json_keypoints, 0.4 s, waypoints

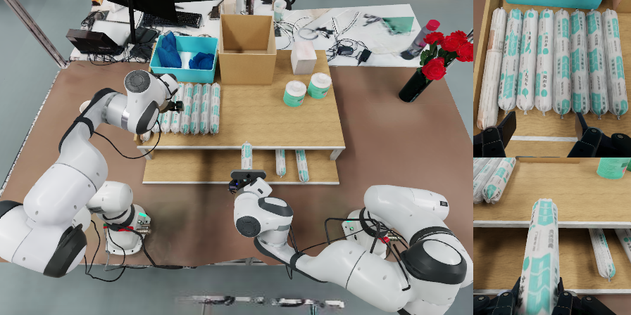R 136 1 227, 72 0 -69, 0 -100 1, 40. L 369 319 357, 40 1 -91, 2 -100 -1, 71. Camera -279 26 1223, 45 2 -89, 2 -100 -1
{"right": {"points": [49.8, 1.4, 310.6, 136.2, 30.9, 227.2, 136.3, -28.9, 227.6]}, "left": {"points": [320.2, 317.5, 467.0, 369.8, 273.9, 357.0, 367.7, 364.7, 357.5]}}

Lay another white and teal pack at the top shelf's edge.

{"right": {"points": [200.0, 45.7, 307.4, 286.1, 56.6, 223.9, 286.3, 35.8, 224.0]}, "left": {"points": [320.3, 317.5, 467.0, 369.8, 274.3, 357.0, 367.7, 364.3, 357.5]}}
